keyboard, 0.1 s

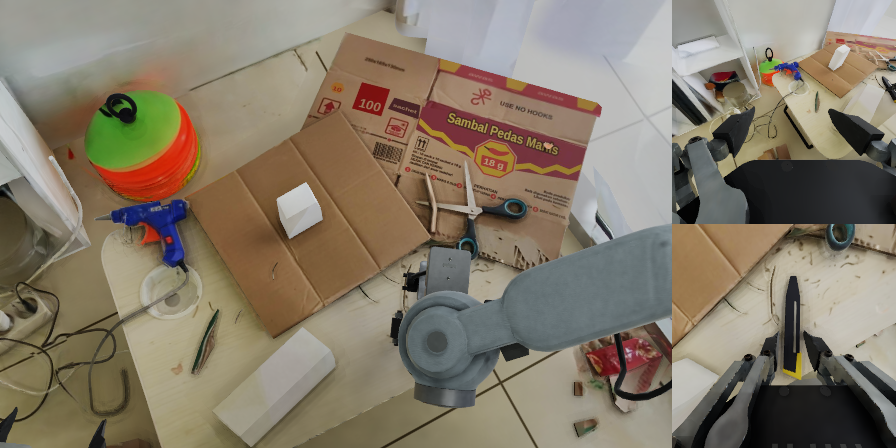R 116 978 252, 3 96 29, 99 0 -11, 33. L -292 812 112, 5 61 79, 100 3 -9, 92. Camera 990, 0 93 38, 100 0 0

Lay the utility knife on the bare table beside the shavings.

R> z18
